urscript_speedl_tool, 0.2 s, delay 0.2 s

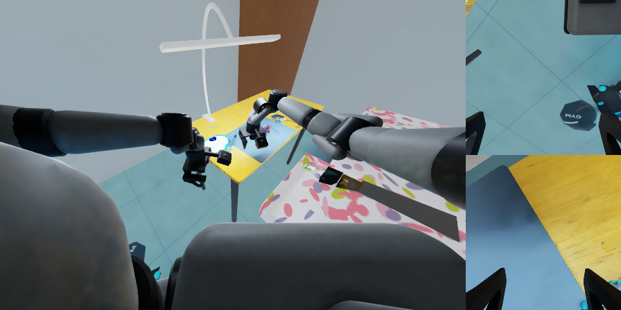R 84 417 471, -1 100 0, -96 -1 -29, 60. L -115 390 283, 0 100 0, -2 0 -100, 89. Base. Camera 479, 0 72 70, 100 0 0

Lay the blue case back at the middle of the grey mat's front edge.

speedl(in_tool([0.000, 0.000, 0.000, 0.00, 0.00, 0.00]), a=5) # right
rq_move(84) # right
speedl(in_tool([0.000, 0.000, 0.000, 0.00, 0.00, 0.00]), a=5) # left
rq_move(2) # left
set_base([0.050, 0.011, 0.10])
